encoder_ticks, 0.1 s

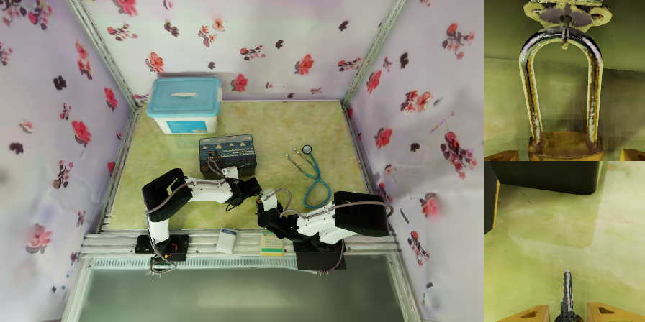R joints 79 79 9 27 50 34, 174 -91 42, 83 32 -45, 37 -93 2, 15. L joints -64 107 58 -29 -35 -72, 239 35 18, 59 10 -80, 19 -98 2, 44. Camera -165 -3 950, 50 -1 -87, -1 -100 0
2946,2945,2148,2357,2614,2436,15,1320,3265,2709,1720,1646,1230,44

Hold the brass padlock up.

2946,2944,2154,2355,2611,2439,9,1333,3269,2694,1749,1658,1250,44
